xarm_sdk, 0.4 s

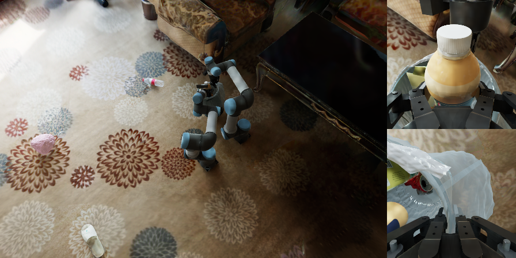R 431 -248 301, -34 -4 -94, 12 -99 0, 7. L 411 -131 371, 34 -72 -60, -75 -60 29, 59. Camera -600 867 2345, 36 -29 -89, -64 -77 0
right.set_servo_cartesian([431.4, -247.5, 301.4, 180.0, 20.3, 7.0])
right.set_gripper_position(74)
left.set_servo_cartesian([410.6, -130.7, 371.4, 154.2, -48.4, -31.6])
left.set_gripper_position(594)

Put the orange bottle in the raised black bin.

right.set_servo_cartesian([431.4, -247.4, 301.1, 180.1, 20.4, 7.0])
right.set_gripper_position(0)
left.set_servo_cartesian([402.9, -106.8, 395.4, 154.4, -48.4, -31.8])
left.set_gripper_position(845)
